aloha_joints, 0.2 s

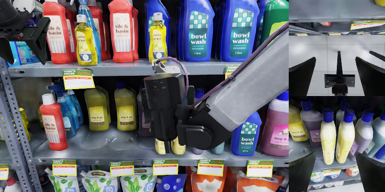R joints 66 100 47 44 74 4, 301 -49 -125, 99 -14 -4, -14 -99 8, 86. L joints 4 76 104 -79 2 4, 272 347 42, 63 2 -78, 0 -100 -2, 87. Camera -143 5 76, 94 5 -33, 4 -100 -2
[0.072, 1.334, 1.821, -1.379, 0.027, 0.068, 1.00, 1.154, 1.750, 0.824, 0.763, 1.292, 0.077, 0.99]

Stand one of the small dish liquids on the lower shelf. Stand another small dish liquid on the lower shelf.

[0.000, 1.282, 1.772, -1.330, -0.039, -0.021, 1.00, 1.175, 1.660, 0.863, 0.639, 1.181, 0.126, 1.00]
